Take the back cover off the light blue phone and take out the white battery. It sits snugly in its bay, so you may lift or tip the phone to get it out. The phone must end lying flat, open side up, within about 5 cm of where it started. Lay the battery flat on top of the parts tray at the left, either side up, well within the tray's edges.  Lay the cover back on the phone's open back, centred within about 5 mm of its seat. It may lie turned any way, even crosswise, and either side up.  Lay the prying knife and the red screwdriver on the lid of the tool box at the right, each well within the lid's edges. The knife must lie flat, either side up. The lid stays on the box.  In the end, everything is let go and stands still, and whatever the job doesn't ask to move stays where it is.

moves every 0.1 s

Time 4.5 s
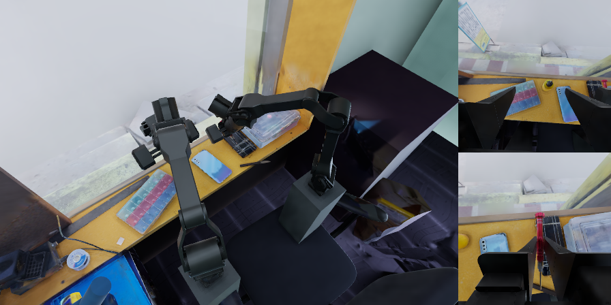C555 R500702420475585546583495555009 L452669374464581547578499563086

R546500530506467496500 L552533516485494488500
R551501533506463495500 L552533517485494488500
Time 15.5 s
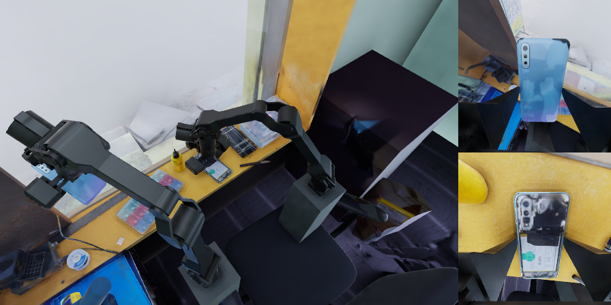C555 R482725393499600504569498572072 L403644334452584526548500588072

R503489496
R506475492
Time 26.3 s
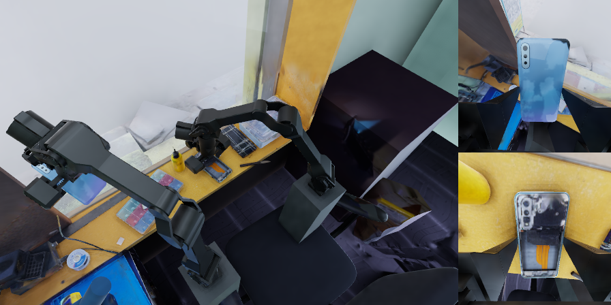C555 R482724393499600503569498572071 L403644334452584526548500588072

R500506500
R500502500
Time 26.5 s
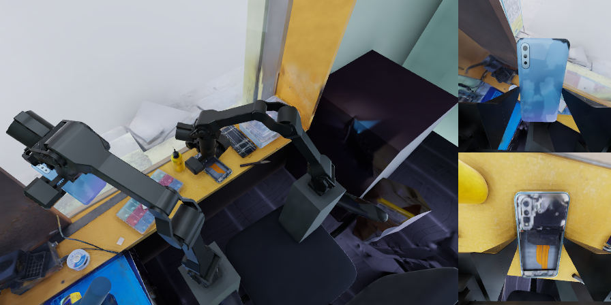C555 R482725393499600503569498572071 L403644334452584526548500588072

hold
hold
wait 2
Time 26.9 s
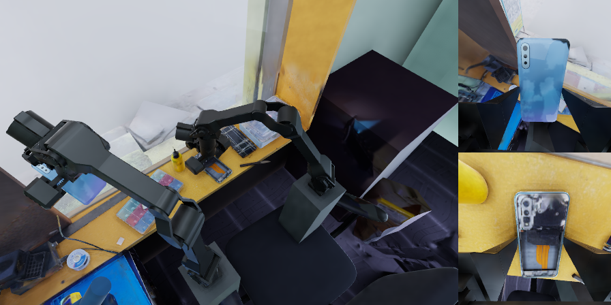C555 R482725393499600503569498572071 L403644334452584526548500588072

R500501500500500500516
R500500501500500500516
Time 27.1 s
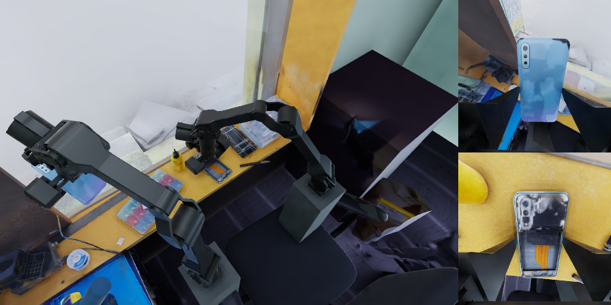C555 R482725393499600503569498572082 L403644334452584526548500588072

R500501500500500500512
hold
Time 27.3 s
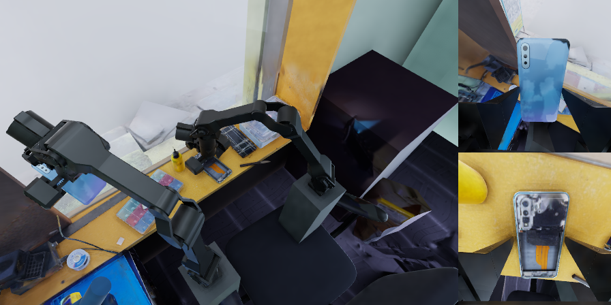C555 R482725393499600503569498572086 L403644334452584526548500588072

R501493499
R502488499
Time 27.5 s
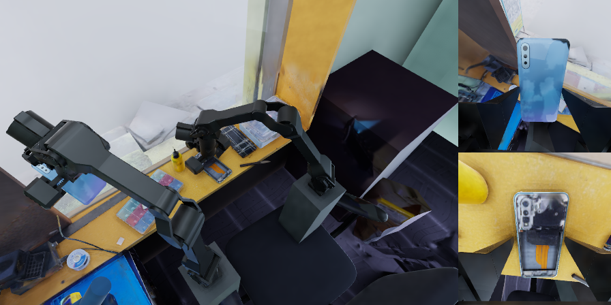C555 R482724393499600503569498572086 L403644334452584526548500588072

R505476498500498500500
R508468497500496500500
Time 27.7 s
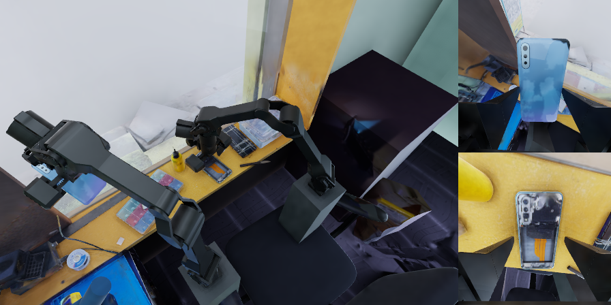C555 R483719393500600503568498573086 L403644334452584526548500588072

R521470496500487500485
R532476497499479500485
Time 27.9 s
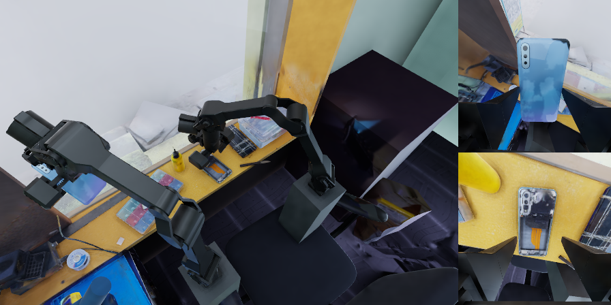C555 R488713392500600503560498580070 L403644334452584526548500588072

R546482498499470498477
R554482498499465498488
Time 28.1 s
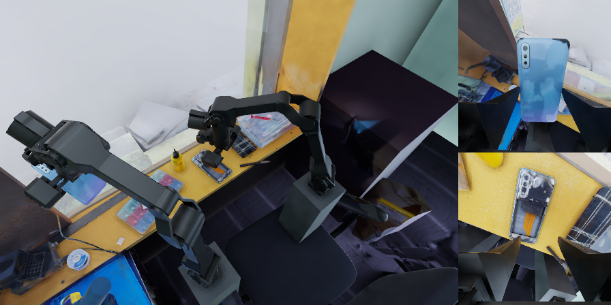C555 R497709392500600501541499591053 L403644334452584526548500588072

R556492500499463498474
R553499502500463499493
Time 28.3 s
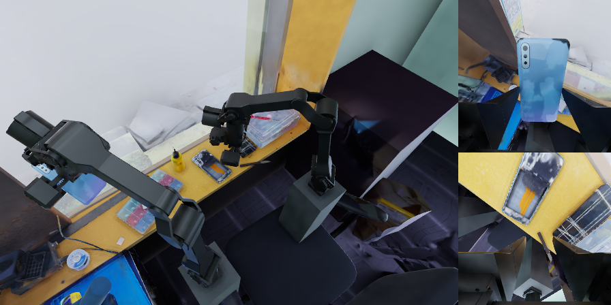C555 R509707392501600500516499599037 L403644334452584526548500588072

R544506502500468499482
R535507502500474499500
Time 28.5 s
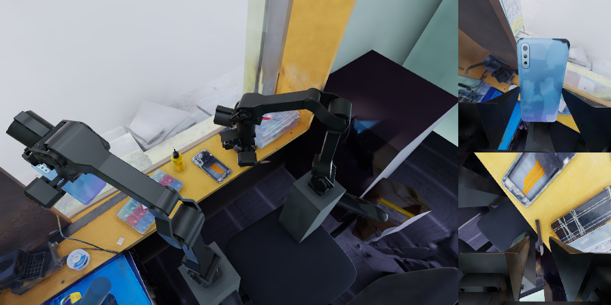C555 R517708392502600500494500600027 L403644334452584526548500588072

R523506502500484499491
R515504502500489499500
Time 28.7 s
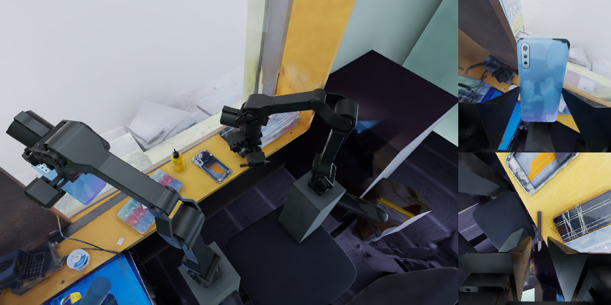C555 R521709392503600500484501599024 L403644334452584526548500588072

R506501501500495500500
hold
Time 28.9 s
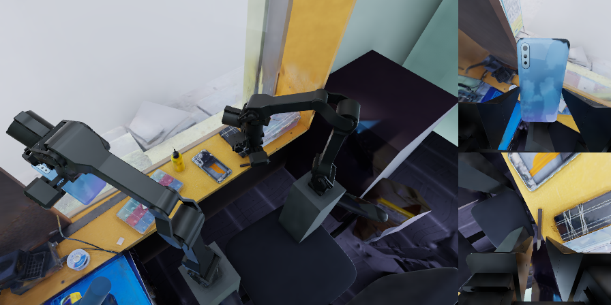C555 R522709393503600500481501598022 L403644334452584526548500588072

hold
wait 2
R499506500
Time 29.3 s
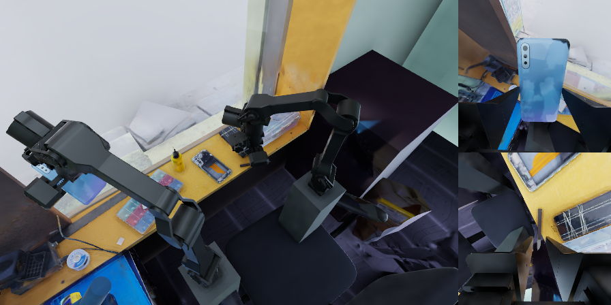C555 R522709393503600500481501598022 L403644334452584526548500588072

R498511501
R497522502
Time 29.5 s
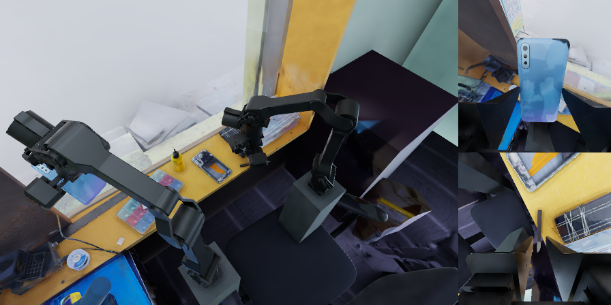C555 R522712393503600500481501598022 L403644334452584526548500588072

R495529503
R496526503
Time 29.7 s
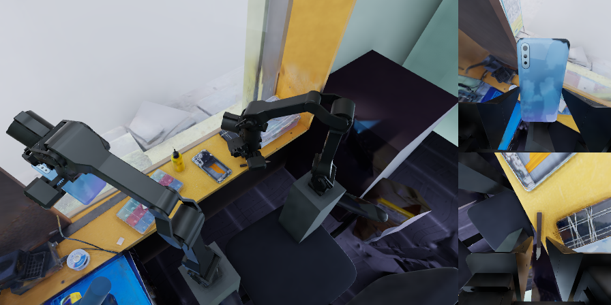C555 R521718393503600500482501598022 L403644334452584526548500588072

R497520502
R498514501
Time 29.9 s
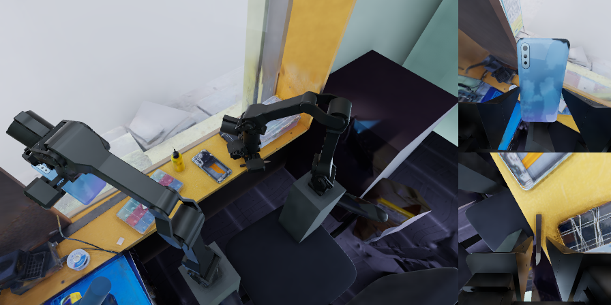C555 R521721394503600500482501598022 L403644334452584526548500588072

R499512500
R499510500
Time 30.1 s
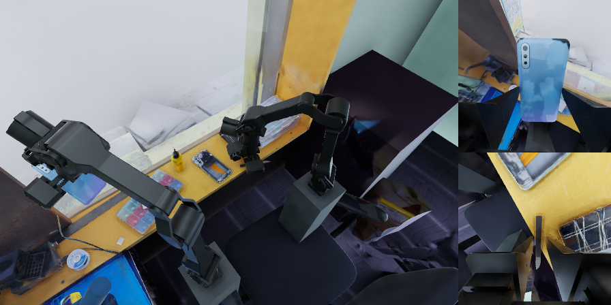C555 R521724394503600500482501598022 L403644334452584526548500588072

R500510500
R500506500
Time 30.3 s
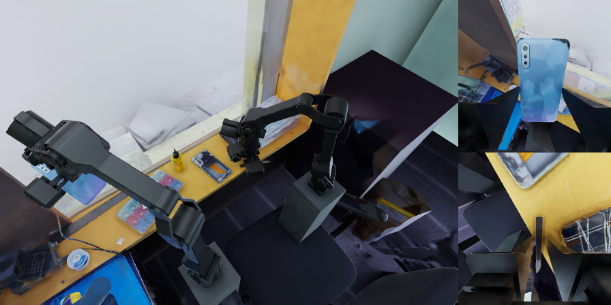C555 R521725394503600500482501598022 L403644334452584526548500588072

R500502500
hold
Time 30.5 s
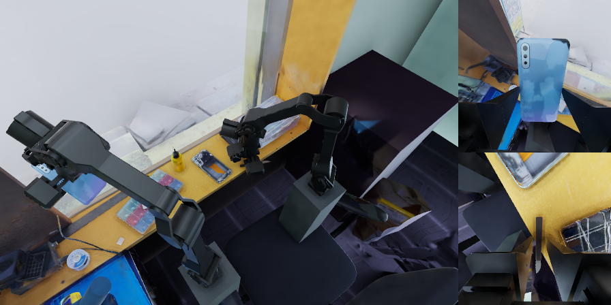C555 R521725394503600500482501598022 L403644334452584526548500588072

hold
R501502500
R501503500
R500502500 L505503504
L510505506499501499500
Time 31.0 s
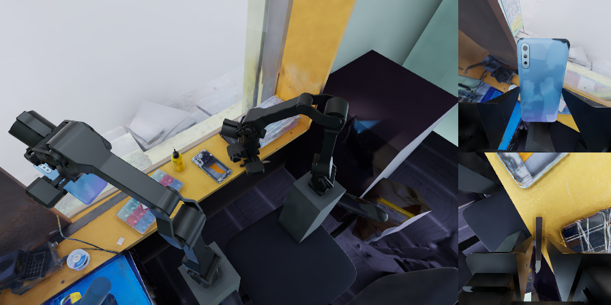C555 R521725394502600500482501598022 L405645335453584526549500587072

R501502500500500500484 L523513514497502497500
R501502500500500500484 L533519519497503495500
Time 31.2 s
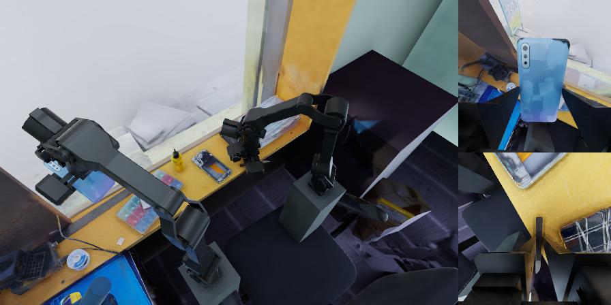C555 R521725394502600500482500598010 L410648338455586525551501586072

R501496498499500499494 L544525527496504494500
R501488499 L550528530495504493500
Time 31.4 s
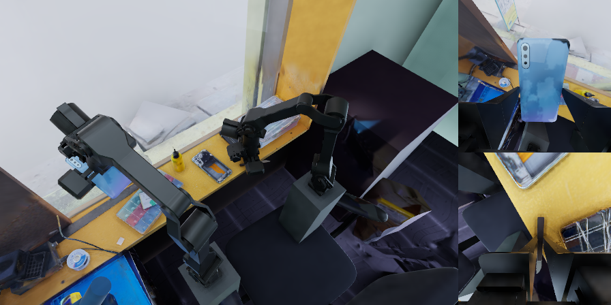C555 R521725394503600500482501598008 L419653343460588524553501585072

R501470499 L553530532495504494500
R501455498 L552530530495504493500
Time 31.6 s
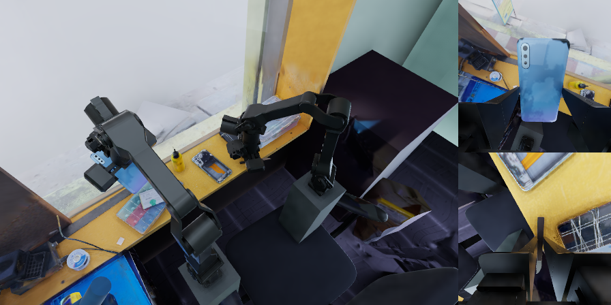C555 R521718393503600499482501598008 L430659350464591522556502583072

R503450502502501501500 L552530531495504493500
R505453507503501501500 L553529531495504493500
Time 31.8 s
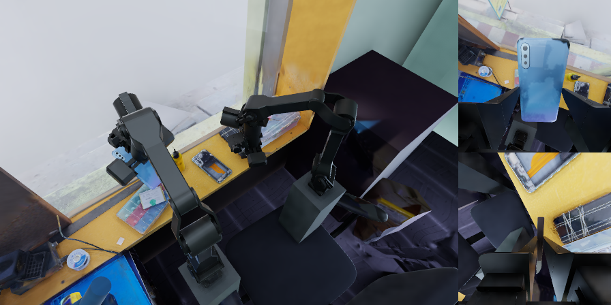C555 R522708394503600500482501598008 L441665356469593520558502581072

R511469524506504501500 L553531531495504493500
R516484539509506501500 L552531531495504493500
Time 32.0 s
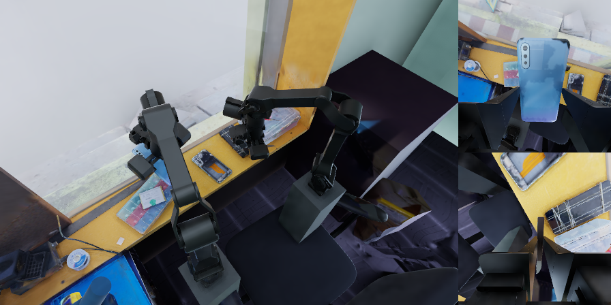C555 R524703399503600504486496599008 L451671362474595517561502579072

R521495554513508500500 L552531531495505493500
R524498562515509500500 L553530531495505493500
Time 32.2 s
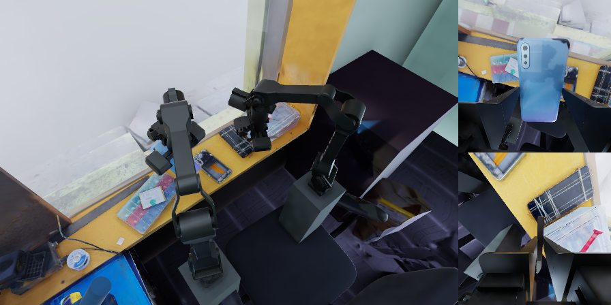C555 R528703410503599513491487599008 L462677369479597514563502577072

R525500566516510501500 L553531532495504493500
R525500565515510501500 L551531532495504493500
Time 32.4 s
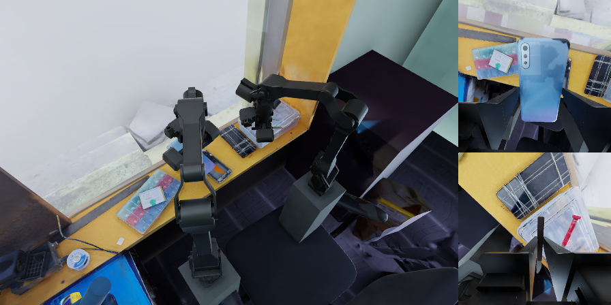C555 R533703424504597523498477597008 L472684375484598511566502575072

R524499563515510501500 L543539531495504492500
R524499562515509501500 L534547531495503491500
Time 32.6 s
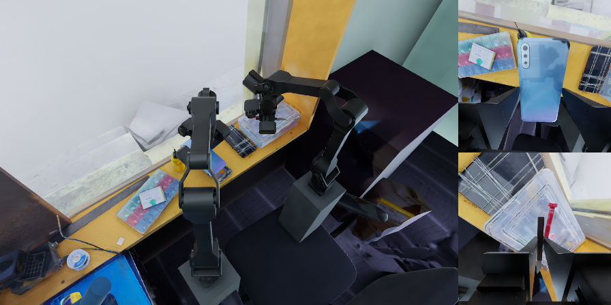C555 R538703436505594532505467594008 L480692381490599508568501573072

R520502550512507500500 L519555528495501491500
R515503539509506500500 L508557525495501492500
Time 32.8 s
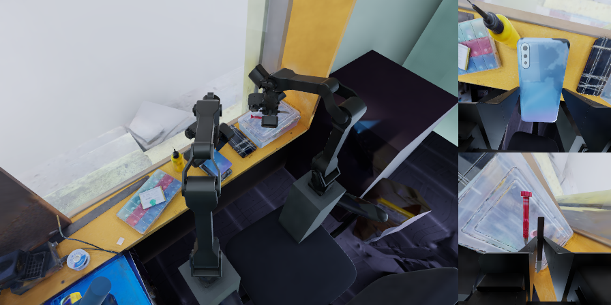C555 R542704446507592539509460591008 L484703387496600505568499573072

R509508522505504500500 L501548518496501494500
R505512512503502500500 L500538513497501495500
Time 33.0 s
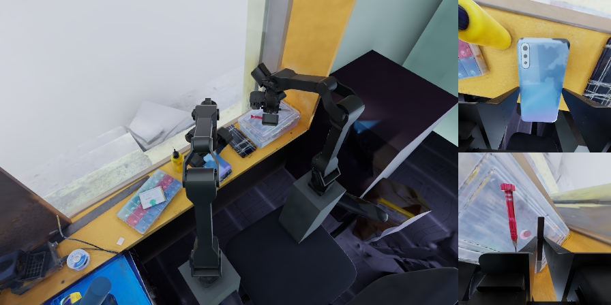C555 R544706450508591542512458590008 L484712390500600502569499573072

R501513504 L501524507498500497500
R500512502 L501516504
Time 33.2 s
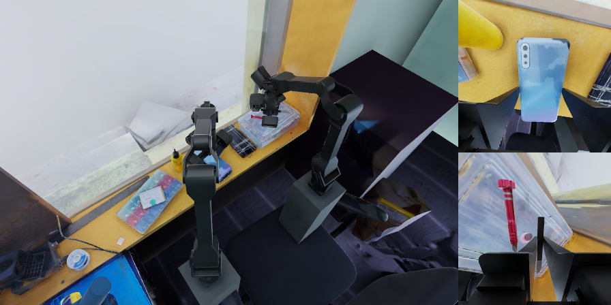C555 R544709450508590542511457590008 L484717391502600501569498573072

R500507501 L500512501
L500513501
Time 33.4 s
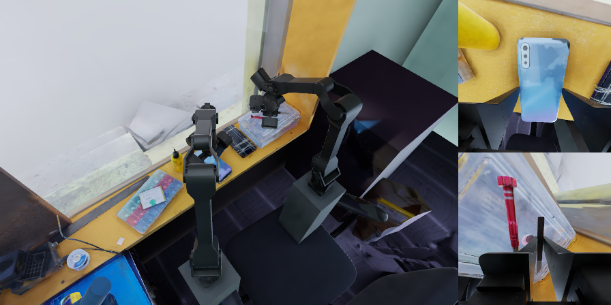C555 R544710450508590542511457590008 L484719391502600501569498573072

L500512500
L501511499
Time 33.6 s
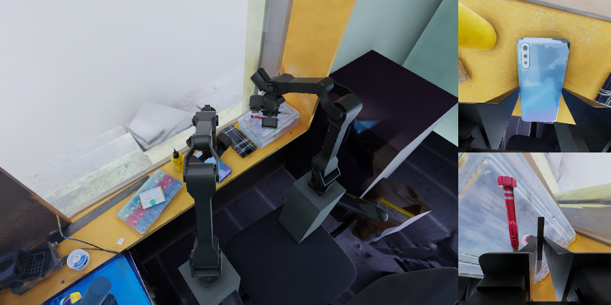C555 R544710450508590542511457590008 L484722391502600501569498573072

L500506500
L500502500
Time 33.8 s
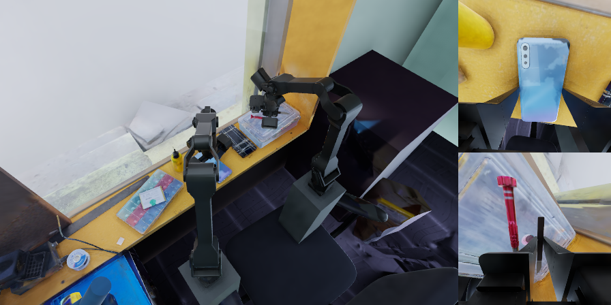C555 R544710450508590542511457590008 L484723391502600501569498573072

hold
hold
hold
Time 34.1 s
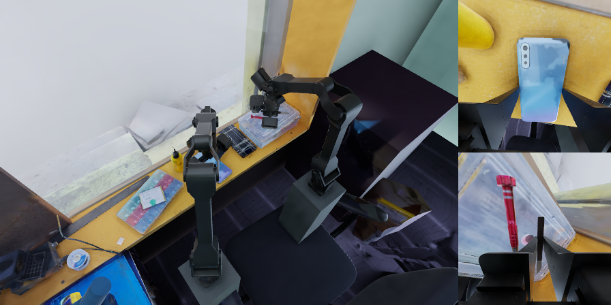C555 R544710450508590542512457590008 L484723391502600500569498573072

R500499500501500500517 L500500500500500500514
R500499500500500500517 L501500500500500500514
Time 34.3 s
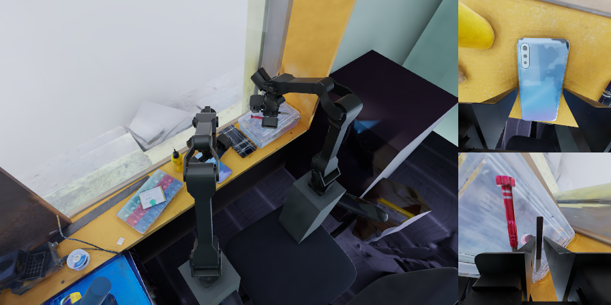C555 R544710451508590543512456589019 L484723391502600500569498573083

R500499500500500500512 L500499500500500500508
hold
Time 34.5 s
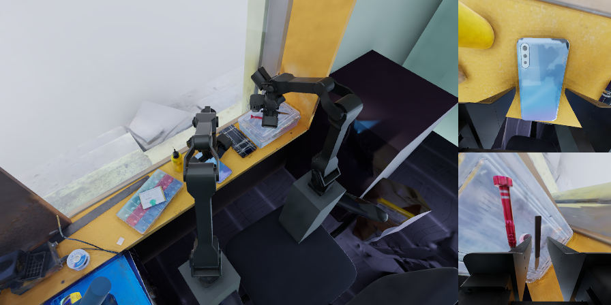C555 R544709451508590543512456589025 L484723391502600500569499573085

R500496498 L500493500
R500490496 L500486500
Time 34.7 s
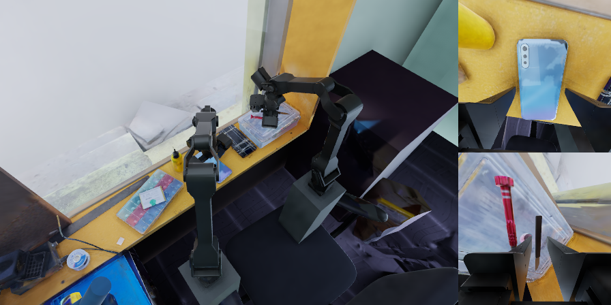C555 R544709450508590542511457590025 L484721391502600501569498573085

R499479492499501502500 L502472498501500501500
R499471489499502504500 L504462497502500503500
